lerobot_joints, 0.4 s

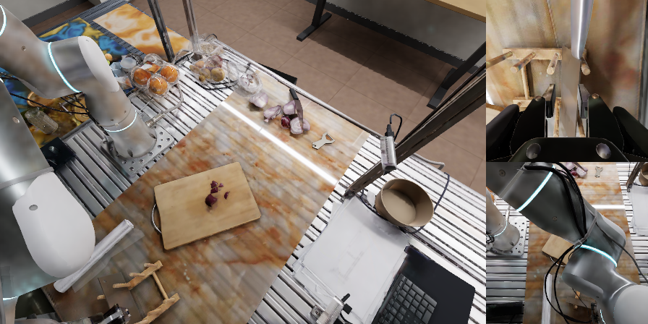R joints -26 -26 0 104 0 40 -16, 496 -360 126, 0 0 -100, -18 -98 0, 28. Camera 658 -83 790, -31 34 -89, 75 67 0
{"j1.pos": -26.4, "j2.pos": -25.7, "j3.pos": 0.2, "j4.pos": 104.4, "j5.pos": 0.5, "j6.pos": 39.9, "j7.pos": -16.4, "grip.pos": 29}

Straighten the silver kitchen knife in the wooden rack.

{"j1.pos": -27.0, "j2.pos": -25.3, "j3.pos": 0.2, "j4.pos": 104.9, "j5.pos": 0.5, "j6.pos": 40.1, "j7.pos": -17.0, "grip.pos": 29}
